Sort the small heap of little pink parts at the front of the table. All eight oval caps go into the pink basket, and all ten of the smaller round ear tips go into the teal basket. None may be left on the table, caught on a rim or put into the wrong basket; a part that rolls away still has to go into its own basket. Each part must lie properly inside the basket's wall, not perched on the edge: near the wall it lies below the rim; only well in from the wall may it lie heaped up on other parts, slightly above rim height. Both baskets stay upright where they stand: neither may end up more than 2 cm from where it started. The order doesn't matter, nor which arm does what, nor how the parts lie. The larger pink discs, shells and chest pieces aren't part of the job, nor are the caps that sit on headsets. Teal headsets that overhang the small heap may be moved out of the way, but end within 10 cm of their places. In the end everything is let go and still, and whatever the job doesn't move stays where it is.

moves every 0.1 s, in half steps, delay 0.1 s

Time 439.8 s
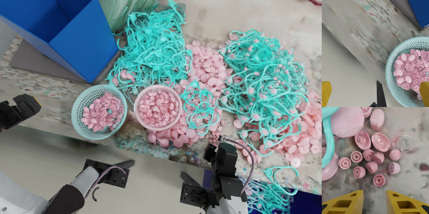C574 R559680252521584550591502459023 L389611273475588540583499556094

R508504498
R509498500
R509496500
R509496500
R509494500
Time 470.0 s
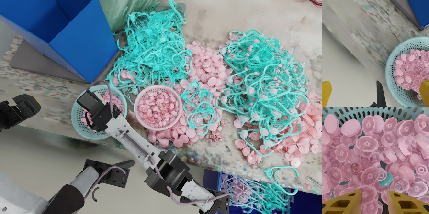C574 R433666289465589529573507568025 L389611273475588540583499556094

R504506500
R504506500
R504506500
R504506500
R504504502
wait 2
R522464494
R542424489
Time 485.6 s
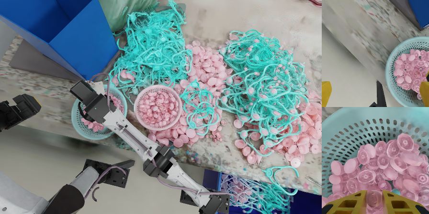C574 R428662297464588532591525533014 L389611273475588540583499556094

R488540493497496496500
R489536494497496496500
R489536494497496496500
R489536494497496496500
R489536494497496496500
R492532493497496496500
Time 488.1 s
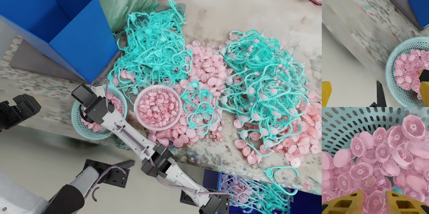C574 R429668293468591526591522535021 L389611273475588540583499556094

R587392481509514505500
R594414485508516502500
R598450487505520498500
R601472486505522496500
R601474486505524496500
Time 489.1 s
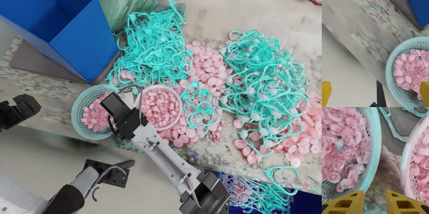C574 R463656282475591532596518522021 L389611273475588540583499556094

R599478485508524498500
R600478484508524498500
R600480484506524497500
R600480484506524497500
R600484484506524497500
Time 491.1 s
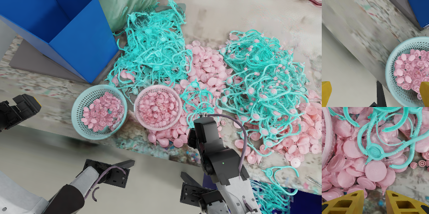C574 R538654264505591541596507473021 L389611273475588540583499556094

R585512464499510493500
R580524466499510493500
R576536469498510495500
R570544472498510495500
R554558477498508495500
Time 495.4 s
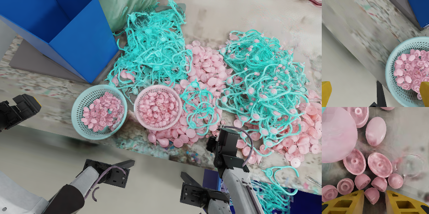C574 R564686259521591536593494463021 L389611273475588540583499556094

R496504503
R496504503
R496504503
R497504501
R497504501
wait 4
R499504497
R499504497497498501487
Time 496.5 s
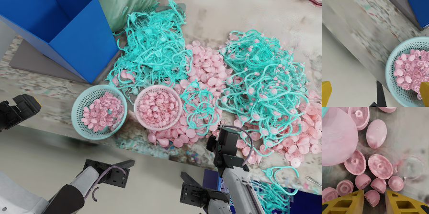C574 R564686259521591536593493463021 L389611273475588540583499556094

R499504497497498501487
R500502496498500499495
R498502495497500501495
R500502496497500501495
R496486498504500500504
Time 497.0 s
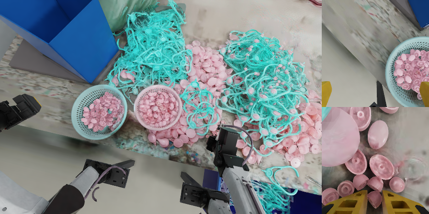C574 R564686260520591536593493464014 L389611273475588540583499556094

R493470501510498499500
R490450485513498498500
R487434477515496497500
R491400488514498499500
R495374502513498498500
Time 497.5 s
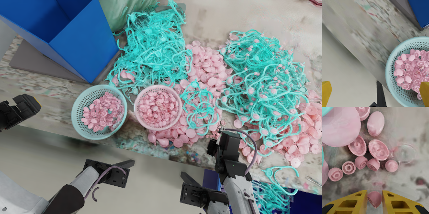C574 R562679252520592534593493465014 L389611273475588540583499556094

R499390527517498498500
R501418539524498497500
R498460524515498497500
R497472514512498500500
R498472517512500500500
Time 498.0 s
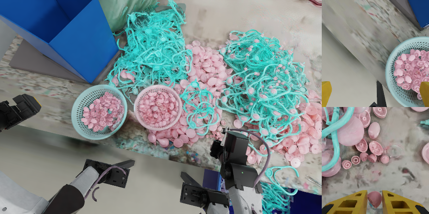C574 R562669254520591536594493465014 L389611273475588540583499556094

R499472515512500500500
R499474515512500500500
R499480511509500500500
R499490506
R498496504
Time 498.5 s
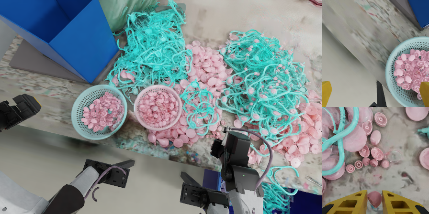C574 R562666255521589541594494465014 L389611273475588540583499556094

hold
hold
R465470510502488501500
R431444517501478503500
R417442523502476501500
R421458523504482502500
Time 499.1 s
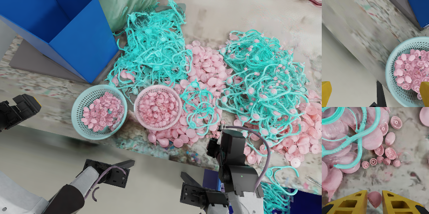C574 R552658258514589544598496478014 L389611273475588540583499556094

R430478516497486501500
R431494515496488500500
R430500516496488498500
R427504517498488499500
R428504520498488499500
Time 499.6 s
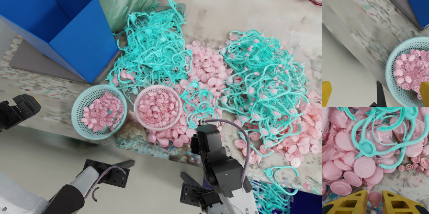C574 R533655261505589545600497495014 L389611273475588540583499556094

R427504522498488499500
R426504523499488497500
R426506523501488498500
R426506523501486498500
R427506522501486498500
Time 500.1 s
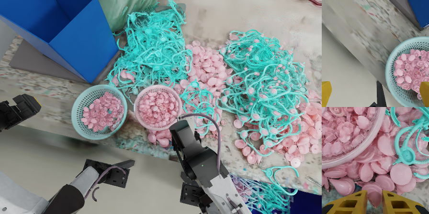C574 R517654265498590544600499508014 L389611273475588540583499556094

R426506523499484497500
R423508524499484497500
R423508524501484498500
R421510523500482500500
R422510522498482499500
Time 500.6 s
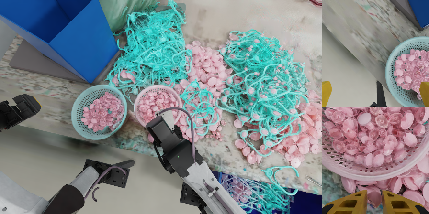C574 R498654269490589544597500523014 L389611273475588540583499556094

R420510522498480499500
R416512520498478499500
R414512519498476499500
R415514518496476498500
R415516518496474498500
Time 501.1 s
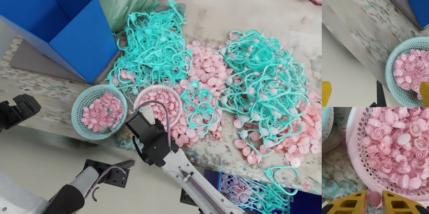C574 R482654273484589543594501534014 L389611273475588540583499556094

R414516517496474498500
R416518516496474498500
R414518515496474498500
R418522512496472495500
R418522512496472495500
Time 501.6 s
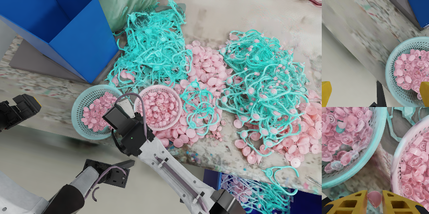C574 R463653278475588540588503548014 L389611273475588540583499556094

R418524512496472495500
R415524513496472495500
R415528513496472495500
R415536513496472495500
R421546512495472497500
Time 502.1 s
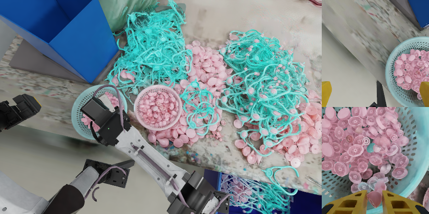C574 R445653282469588535579504561014 L389611273475588540583499556094

R428550511495474497500
R449546506496480495500
R462550502496484495500
R472552501496488495500
R478556499497490494500
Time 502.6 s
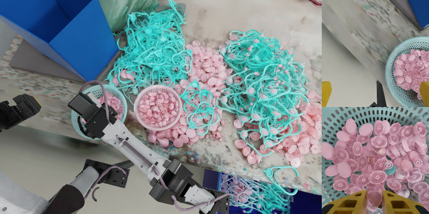C574 R432657285464588531571504570014 L389611273475588540583499556094

R482556499497492494500
R484552500496492495500
R483546502497494496500
R485542503497494496500
R485544503497494496500
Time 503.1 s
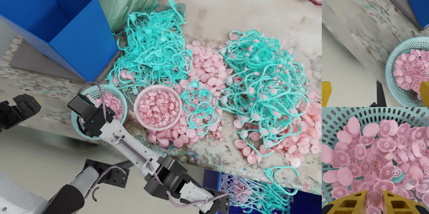C574 R429662285464588530569504572014 L389611273475588540583499556094

R486544501497494496500
R488544500497494496500
R494538499497494496514
R496534500497496496512
R496532498497496496507
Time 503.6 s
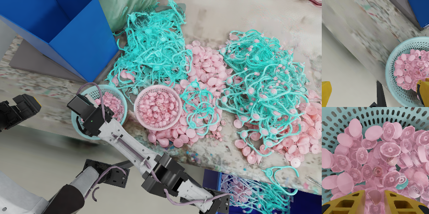C574 R428664285463588530569504573026 L389611273475588540583499556094

R496532498497496496500
R499532497497496496500
R499534497496496495500
R502534496497496494500
R503530495497498494500
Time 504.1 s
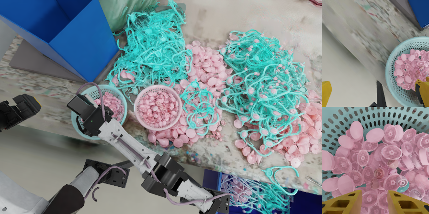C574 R427665285463588529568504573026 L389611273475588540583499556094

R504516497
R504502497
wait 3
R525462495
R546424491
R567408491
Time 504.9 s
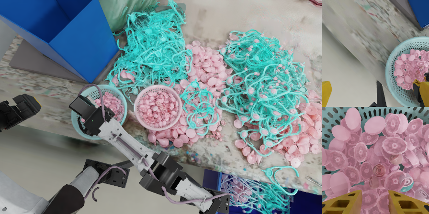C574 R429669284467591526567503574026 L389611273475588540583499556094

R570386497507502508500
R576386503506504510500
R584414505505506507500
R592446498501506503500
R594460494502506501500
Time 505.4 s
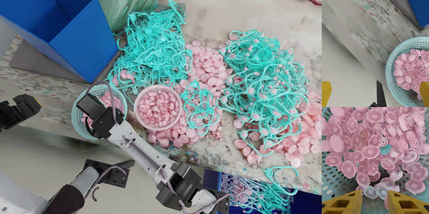C574 R443657280469592525568503574026 L389611273475588540583499556094

R589462496503506504500
R589460496504506505500
R589460496504506505500
R590464497504506502500
R589468496504504502500
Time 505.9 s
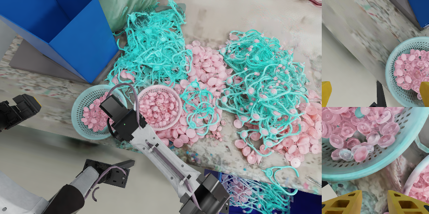C574 R462656277474594523570503571026 L389611273475588540583499556094

R590470494504504502500
R591472492504504502500
R588472493505504503500
R588474493504504502500
R589476491
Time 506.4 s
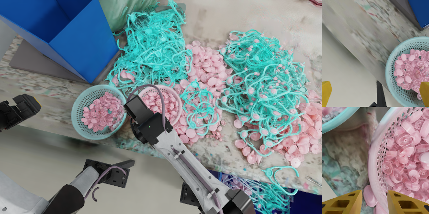C574 R482656274478595522573502568026 L389611273475588540583499556094

R590478490504504502500
R591480488502504501500
R589482487503502499500
R589484487503502499500
R590486485501502498500
